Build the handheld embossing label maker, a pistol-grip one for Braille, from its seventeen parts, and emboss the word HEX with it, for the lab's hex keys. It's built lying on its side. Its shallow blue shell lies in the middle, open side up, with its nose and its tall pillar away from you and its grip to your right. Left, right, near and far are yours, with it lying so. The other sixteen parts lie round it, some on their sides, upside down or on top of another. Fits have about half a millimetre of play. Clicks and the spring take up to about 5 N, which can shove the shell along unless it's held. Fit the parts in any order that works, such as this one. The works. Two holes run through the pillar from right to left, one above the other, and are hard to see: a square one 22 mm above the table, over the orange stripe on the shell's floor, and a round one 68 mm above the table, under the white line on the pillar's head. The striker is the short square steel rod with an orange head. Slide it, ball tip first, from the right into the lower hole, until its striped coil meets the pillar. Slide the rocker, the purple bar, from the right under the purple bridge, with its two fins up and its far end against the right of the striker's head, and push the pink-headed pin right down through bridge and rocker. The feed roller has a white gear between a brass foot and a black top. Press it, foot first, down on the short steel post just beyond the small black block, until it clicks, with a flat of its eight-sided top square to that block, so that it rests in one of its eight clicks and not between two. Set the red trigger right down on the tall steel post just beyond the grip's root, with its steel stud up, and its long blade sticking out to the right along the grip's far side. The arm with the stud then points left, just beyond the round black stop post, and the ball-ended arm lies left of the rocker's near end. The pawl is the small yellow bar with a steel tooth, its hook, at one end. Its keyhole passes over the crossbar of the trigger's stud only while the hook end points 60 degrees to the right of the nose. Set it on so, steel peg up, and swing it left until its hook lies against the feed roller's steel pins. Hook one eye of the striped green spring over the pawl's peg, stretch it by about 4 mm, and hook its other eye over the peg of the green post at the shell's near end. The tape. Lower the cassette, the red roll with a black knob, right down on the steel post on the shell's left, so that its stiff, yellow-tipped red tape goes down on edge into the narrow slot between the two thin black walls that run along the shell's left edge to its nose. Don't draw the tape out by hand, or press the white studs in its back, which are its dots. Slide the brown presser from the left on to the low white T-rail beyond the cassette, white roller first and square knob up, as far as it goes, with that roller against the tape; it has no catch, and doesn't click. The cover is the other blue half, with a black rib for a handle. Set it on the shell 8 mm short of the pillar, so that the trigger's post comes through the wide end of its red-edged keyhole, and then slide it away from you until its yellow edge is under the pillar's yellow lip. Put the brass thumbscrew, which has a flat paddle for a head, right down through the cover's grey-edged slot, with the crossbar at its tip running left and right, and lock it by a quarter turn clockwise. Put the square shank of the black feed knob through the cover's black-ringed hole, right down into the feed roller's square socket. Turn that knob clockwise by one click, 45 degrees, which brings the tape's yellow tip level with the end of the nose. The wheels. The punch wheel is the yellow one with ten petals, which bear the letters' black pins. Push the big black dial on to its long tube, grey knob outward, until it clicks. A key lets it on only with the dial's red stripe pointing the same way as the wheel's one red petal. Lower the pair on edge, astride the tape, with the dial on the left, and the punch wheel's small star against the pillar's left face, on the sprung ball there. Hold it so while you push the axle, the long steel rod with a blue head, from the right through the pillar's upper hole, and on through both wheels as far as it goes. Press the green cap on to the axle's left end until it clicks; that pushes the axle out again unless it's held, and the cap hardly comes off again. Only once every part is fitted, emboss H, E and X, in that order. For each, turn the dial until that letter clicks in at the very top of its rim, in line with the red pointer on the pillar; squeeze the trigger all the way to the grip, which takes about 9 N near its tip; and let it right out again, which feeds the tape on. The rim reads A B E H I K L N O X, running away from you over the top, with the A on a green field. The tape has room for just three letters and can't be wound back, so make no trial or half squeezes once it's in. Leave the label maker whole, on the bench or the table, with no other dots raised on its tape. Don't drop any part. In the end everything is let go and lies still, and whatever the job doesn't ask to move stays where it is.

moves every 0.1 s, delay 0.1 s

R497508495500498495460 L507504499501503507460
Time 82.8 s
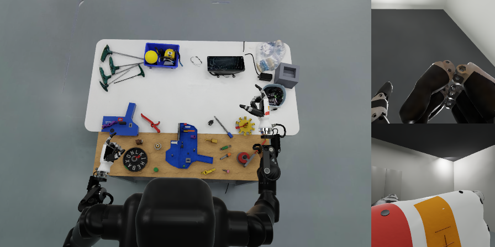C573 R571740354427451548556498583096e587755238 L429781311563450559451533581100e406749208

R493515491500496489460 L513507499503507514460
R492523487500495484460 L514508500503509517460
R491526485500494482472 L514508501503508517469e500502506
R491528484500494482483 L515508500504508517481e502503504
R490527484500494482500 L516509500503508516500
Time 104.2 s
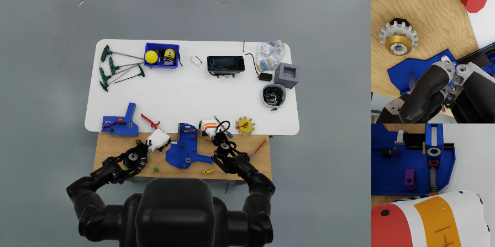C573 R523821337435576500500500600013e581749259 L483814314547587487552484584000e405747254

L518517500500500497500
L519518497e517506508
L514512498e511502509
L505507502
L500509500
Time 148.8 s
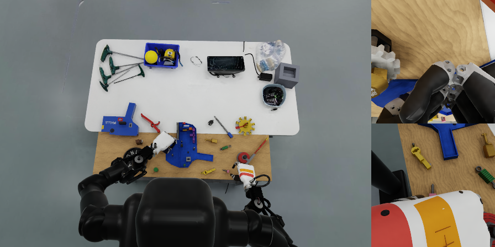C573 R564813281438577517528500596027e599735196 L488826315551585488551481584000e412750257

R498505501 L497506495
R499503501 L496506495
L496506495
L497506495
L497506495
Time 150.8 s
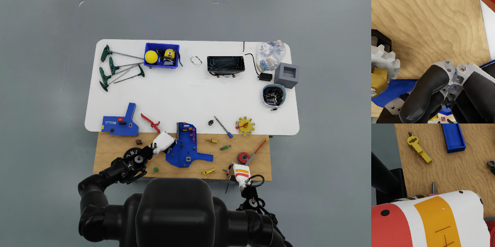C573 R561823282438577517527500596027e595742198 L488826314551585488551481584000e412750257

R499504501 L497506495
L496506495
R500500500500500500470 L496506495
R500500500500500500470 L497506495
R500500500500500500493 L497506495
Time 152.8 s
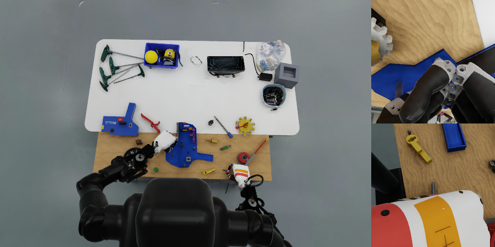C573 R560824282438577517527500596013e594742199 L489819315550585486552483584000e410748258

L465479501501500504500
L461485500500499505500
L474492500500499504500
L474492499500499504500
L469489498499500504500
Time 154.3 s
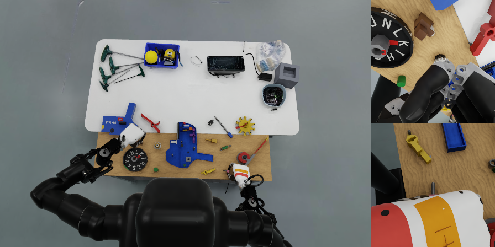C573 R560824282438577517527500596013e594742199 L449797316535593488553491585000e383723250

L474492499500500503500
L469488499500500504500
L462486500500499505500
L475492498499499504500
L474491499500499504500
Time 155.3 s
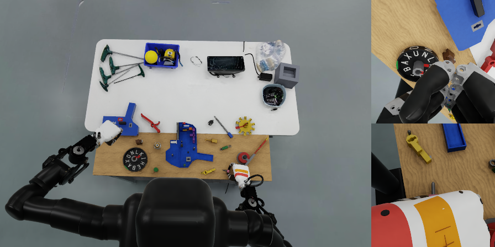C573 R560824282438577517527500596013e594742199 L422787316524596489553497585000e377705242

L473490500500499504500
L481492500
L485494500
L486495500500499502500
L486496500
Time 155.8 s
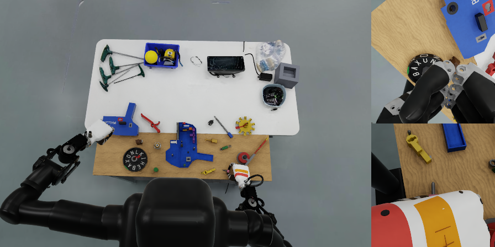C573 R560824282438577517527500596013e594742199 L412783316520597489552499585000e376700240

L489497499
L492497499
L493498499500500501500
L493498499
L492498499
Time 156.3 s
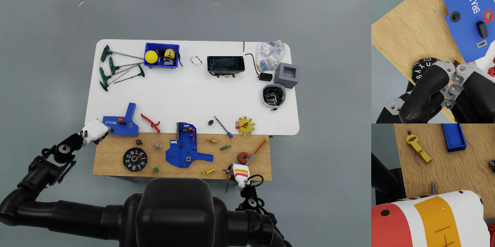C573 R560824282438577517527500596013e594742199 L409781316519598489552499585000e376698239

L492498499500500501500
L494498499
L496499499
L498500499
L498500499
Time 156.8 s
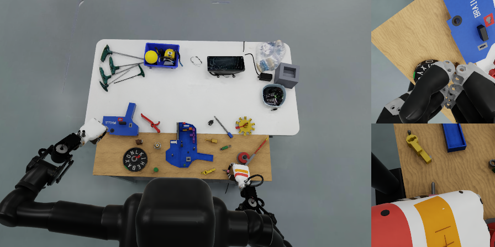C573 R560824282438577517527500596013e594742198 L407780316518598489553499585000e376697239

hold
hold
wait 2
R500482500
R500465500
R501475499
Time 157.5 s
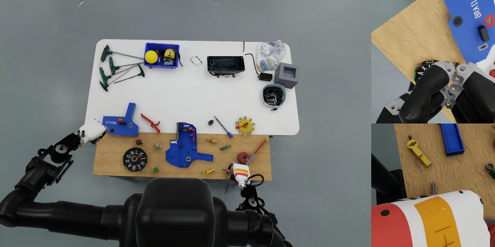C573 R560820282438576517527500596013e595741198 L407780316518598489552500585000e376696238

R501493498
R501500498
R501500498
R501501498
hold
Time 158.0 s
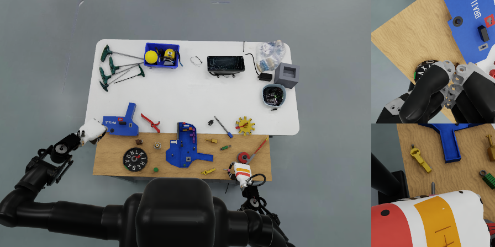C573 R560815282438576517527500596013e597738197 L407780316518598489552500585000e376696238

hold
Re500500500
R500500500499501501493e500500500
R499500501499502502493e500501501
R497500502499502503493e500501501
R494500502499502505493e499502502
R493500502499503506493e499502502
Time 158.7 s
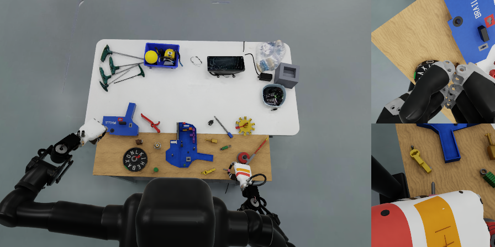C573 R560816282436575517529503596013e597738197 L407780316518598489552500585000e376696238

R492499503499504507493e499503502
R491499504498504509493e499503503
R490499504498505510493e499504503
R490499505498506510493e498504503
R489498505498506511493e498505504
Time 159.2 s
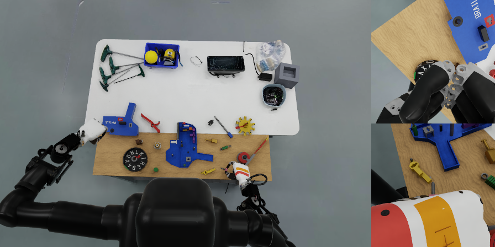C573 R556816283426564521537512592013e597740198 L407780316518598489552500585000e376696238

R488497506498506512493e499505504
R487497507498507513493e498505505
R487496508497507514493e498506505
R487495509497507514493e498506506
R487494511497508515493e498506506
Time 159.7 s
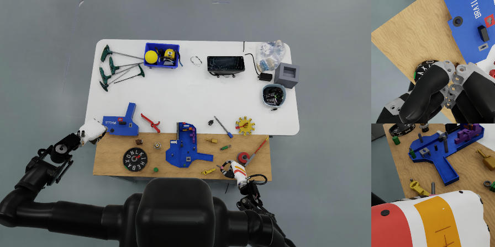C573 R550814286417549527543525587013e596742200 L407780316518598489552500585000e376696238

R487493512497509516493e498506506
R487492512497510516493e498506506
R487491513497510517493e498506507
R487491514497510517493e498506507
R489490515497510517493e498506507
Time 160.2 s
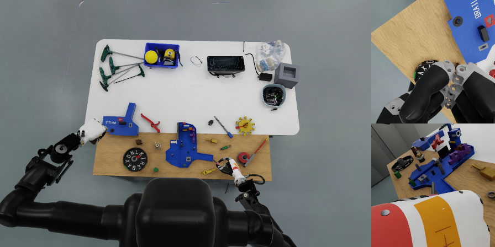C573 R545811291412526540548544576013e596744203 L407780316518598489552500585000e376696238

R490489516497511518493e497506507
R491489517497511519493e497506508
R492489517496511519493e497506508
R493489518496512519493e497506508
R494488519496513519493e497506509
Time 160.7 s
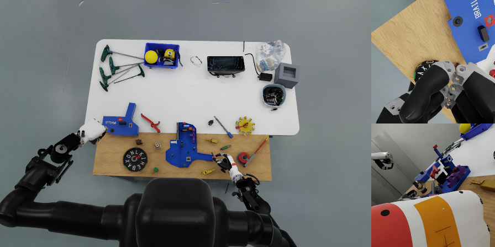C573 R541805299418500557544565562013e594747207 L407780316518598489552500585000e376696238

R495488519496513520493e497506509
R497489519495512520493e497506509
R498490519495512519493e497506509
R499490520495513520493e497506510
R500491519494513520493e497506510
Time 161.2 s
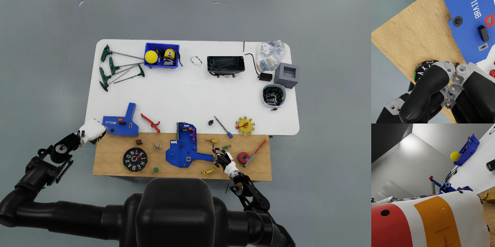C573 R540800309438480576530584546013e593749211 L407780316518598489552500585000e376696238

R501493519494513519493e497505510
R501494518494513520493e496505510
R501495517493513520493e496505510
R502496517492513519493e496505510
R502498517492512519493e496505511
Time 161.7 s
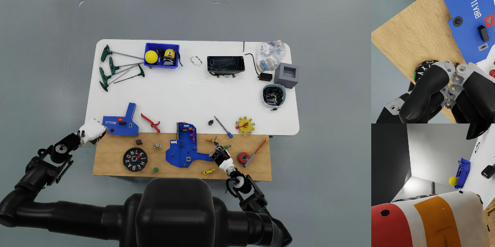C573 R542798317468474591506595529013e592752216 L407780316518598489552500585000e376696238

R501499515492512520493e496505511
R501500514492512519493e496504511
R500501513491511519493e496504511
R499502513491511519493e496504511
R498503512491511518493e496504511
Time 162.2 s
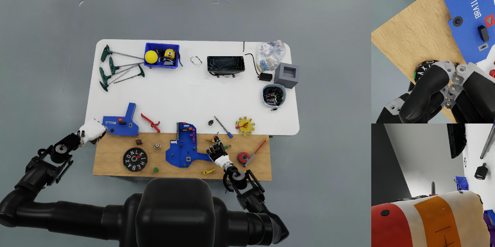C573 R544799324497484599476596515013e590754220 L407780316518598489552500585000e376696238

R496504510490510518493e496504511
R495505509490509518493e496503510
R494505508490509518493e496503510
R493505507489509518493e496503510
R491505506489508517493e496503510
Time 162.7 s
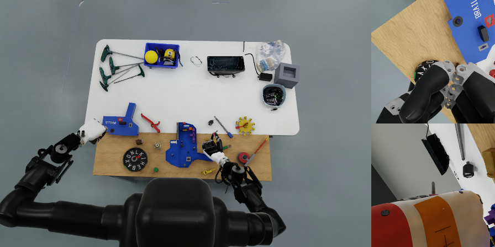C573 R543802328517506598447585504013e589755225 L407780316518598489552500585000e376696238

R490504506490507517493e496502510
R489504505490507517493e496502510
R488504504490506516493e496502510
R486503503490505515493e496502509
R485502503490505515493e496502509
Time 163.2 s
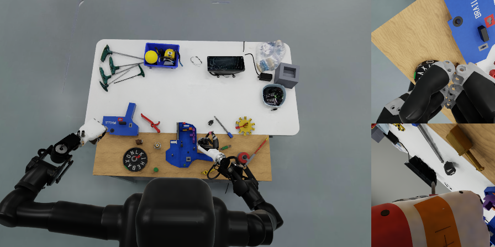C573 R538806330524532592424565498013e587756230 L407780316518598489552500585000e376696238

R484501502490505515493e496501509
R484500501491504514493e496501509
R484499501491504514493e496501508
R484499501491504513493e496501508
R484498501492503513493e496501508
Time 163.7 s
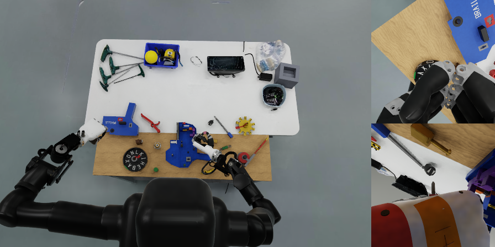C573 R531807330521554582409542495013e585757234 L407780316518598489552500585000e376696238

R485497501493502512493e497500507
R485497501493502511493e497500507
R485496500493502511493e497500507
R485496500493501510493e497500506
R487496500494501509493e497500506
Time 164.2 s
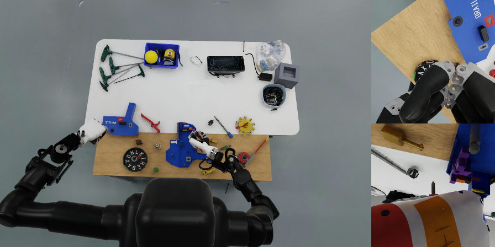C573 R524806329511568573402521495013e584757237 L407780316518598489552500585000e376696238

R488495501495501509493e497500505
R489495500496501508493e497500504
R490495501496501507493e498500504
R491496501496501506493e498500504
R492497500497500504493e498500504
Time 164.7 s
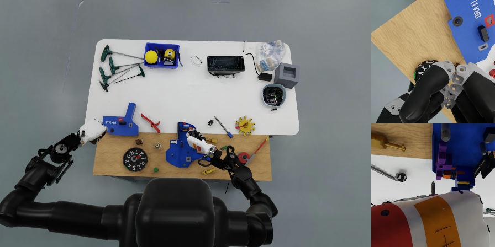C573 R519804329502575566400507496013e583757239 L407780316518598489552500585000e376696238

R493497500498500503493e498500503
R494497500499500503493e498500502
R496498500e499500501
R497499500e499500501
R498499501
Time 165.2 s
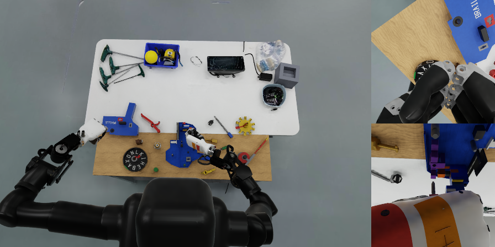C573 R517804329500577564400502496013e583757240 L407780316518598489552500585000e376696238

R498499501
R498498501
R498498500
R498499500
hold
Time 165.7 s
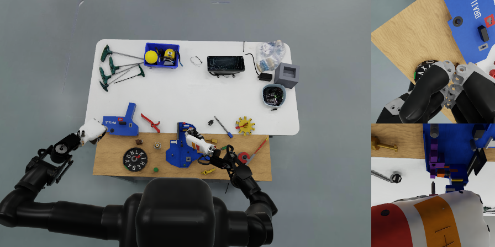C573 R517803329499577564400502496013e583757240 L407780316518598489552500585000e376696238

hold
hold
R501506500499500500493
R501511501
R500508500
R499506500
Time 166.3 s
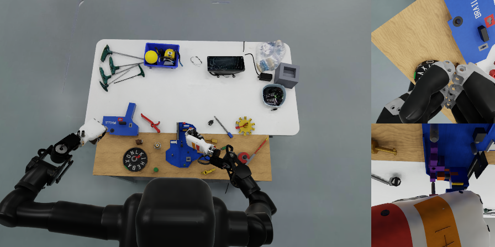C573 R517806329499577564400502496013e582757241 L407780316518598489552500585000e376696238

R499507500
R500508499
R500506499
R500506500e503497505
R499507500e503497507
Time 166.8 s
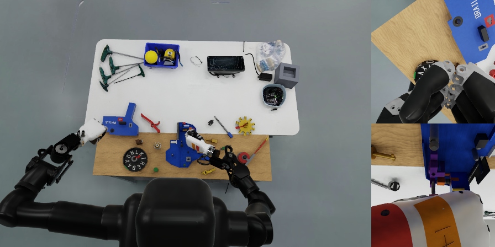C573 R517809329499577563400501496013e581757241 L407780316518598489552500585000e376696238

R502506501
R502503500
hold
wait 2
R501503500
R501505500
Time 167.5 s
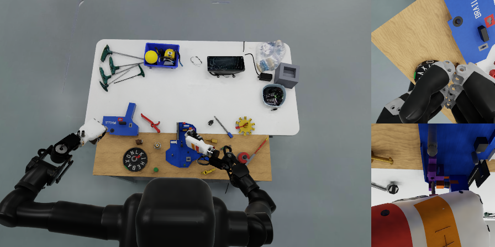C573 R517811329499577564400502496013e582757243 L407780316518598489552500585000e376696238

R501505500
R499503500
R499503500
R498503499
R499503500
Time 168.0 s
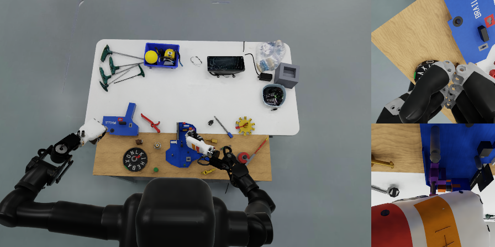C573 R517813329499577564400502496013e581756243 L407780316518598489552500585000e376696238

R499503500e503497505
R499504500e503497505
R501504500
R500506499
R500507499
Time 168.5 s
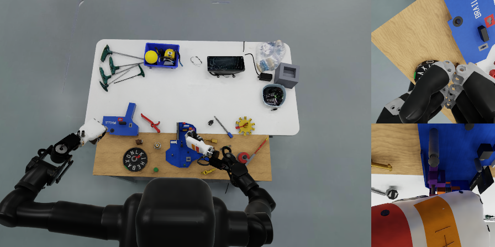C573 R517814329499577564400502496013e582756245 L407780316518598489552500585000e376696238

R500506499
R500505499
R500505500
R500505500
R500504499
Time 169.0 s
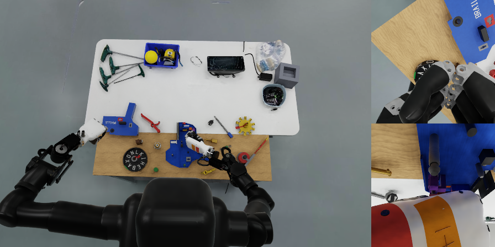C573 R517817329499577564400502496013e581756245 L407780316518598489552500585000e376696238

R499504499e502497505
R499504499e502497506
R500504499
R500504500
R500504500
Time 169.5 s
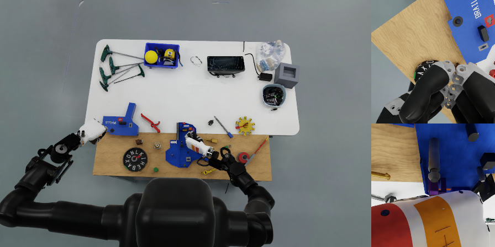C573 R517818329499577564400502496013e581756247 L407780316518598489552500585000e376696238

R500503499
R500502499
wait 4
L509505500499497499540
L519509500499495498540
L531513498499494496540
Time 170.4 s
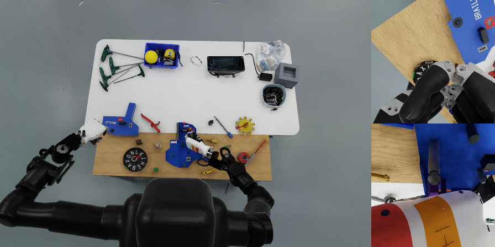C573 R517819329499577564400501496013e581756247 L408781316519598490550500587022e376698239

L535516498498493494523
L535516497498493494513
L536516498498493494505
L538517497498493494500
L539517497498492494500
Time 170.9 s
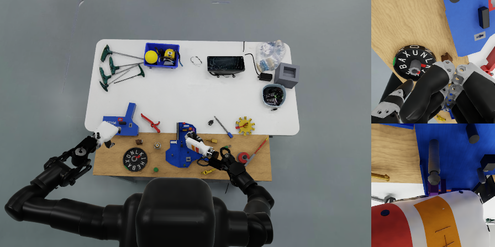C573 R517819329499577564400501496013e581756247 L423788316528596491537498593050e377707242

L528511497498495495500
L528511497498496495500
L531514499498493496500
L540517497498493494500
L530510498499496495500
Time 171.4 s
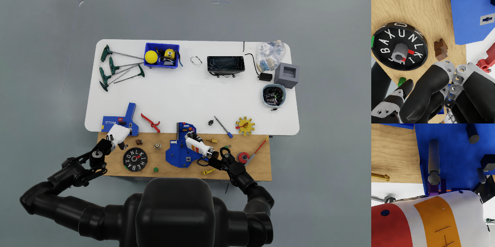C573 R517819329499577564400501496013e581756247 L437795315535593493524498597050e381719246

L528510498499495495500
L531513499499493495500e518534501
L539516497498492494500e523540500
L528513495497495495500
L527511496498496495500
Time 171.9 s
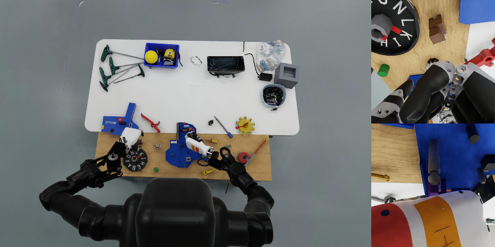C573 R517819329499577564400501496013e581756247 L451801315543590496513499599050e388733248

L525512499499494496500
L528511498499495496500
L521507499499497497500e519524491
L516510496498497497500
L513512496498498497500
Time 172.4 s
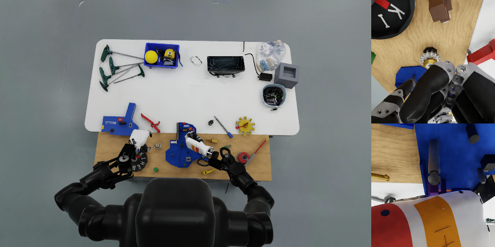C573 R517819329499577564400501496013e581756247 L461805315548588499505499600050e397743247

L511510497
L509506499500499499500
L506504499e513513489
L504505499e513514486
L506509494
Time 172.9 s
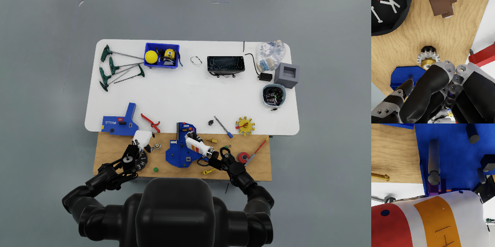C573 R517819329499577564400502496013e581756247 L464808315549587500502499600050e402749244

L505508497
L503506500
L503505500e512510489
L502502500e511509489
L505504494
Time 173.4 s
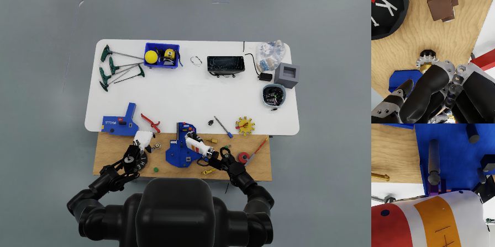C573 R517819329499577564400502496013e581756247 L464811316549587500502499600050e405752241

L503501497
L502500499
L502500499
hold
hold
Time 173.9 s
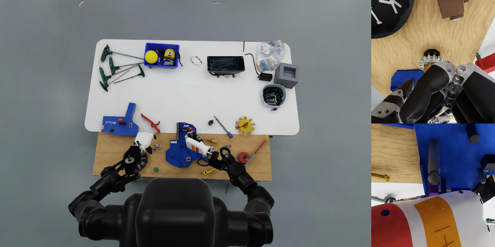C573 R517819329499577564400502496013e581756247 L465812314549587499503500600050e406753239

hold
hold
R500501500500501500521
R500501500500501500521
R500501499500500500514
R500501499500500500505
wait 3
R500491497 L491496500500502501500
R501482495 L483491500500504502500
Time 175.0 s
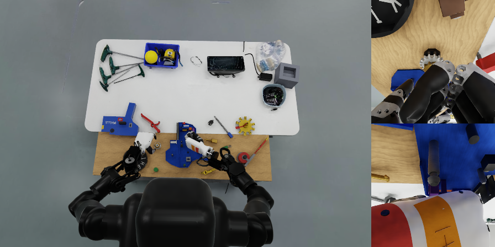C573 R517819329499577564400502497021e581756246 L465812314550587498503501600050e405752239

R504478497502499497500 L470486502502506505500
R507481497504497494500 L465484502502507506500e479485491
R506484498505497494500 L466485502502507505500e482486490
R507490499506497492500 L469487497501507505500
R507494499506496491500 L465485499501508506500
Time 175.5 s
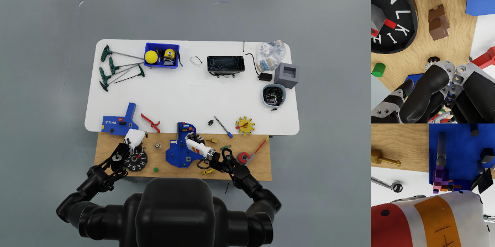C573 R518811327503574567401510493021e587754244 L453804315544590495515499599050e397746237

R507495499506496491500 L462483501501508506500
R504496501504498494500 L474489502501505504500
R504495501505498494500 L475489502502505505500
R506494501506496492500 L471485501502507505500
R507495501507496490500 L463481502502507506500
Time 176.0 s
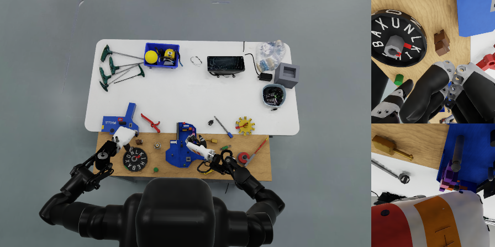C573 R521810326509567574404525489021e589752243 L440798314537593491527499596050e387735236

R505495502505498494500 L474489501501504504500
R503495501504497495500 L474489501501505504500
R506495501506496492500 L470485500501507505500
R507495502507496490500 L461482502502507507500
R504496502504498494500 L474489501501505505500
